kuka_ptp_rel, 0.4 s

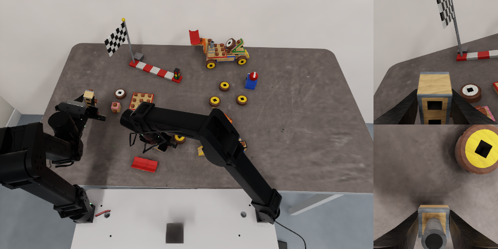R joints 61 133 110 -67 13 88, 254 66 35, 16 -12 -98, -46 -89 3, 31. L joints 10 89 18 66 15 18, 389 333 148, 99 -7 -13, -10 -95 -28, 31. Camera -142 -32 836, 52 -1 -86, 0 -100 1

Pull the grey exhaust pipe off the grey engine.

R: PTP_REL {A1 0.93, A2 0.63, A3 -0.78, A4 1.76, A5 1.80, A6 1.25}
R: GRIP(0.0)
L: PTP_REL {A1 1.88, A2 -0.46, A3 0.26, A4 -0.93, A5 0.18, A6 0.07}
L: GRIP(0.0)
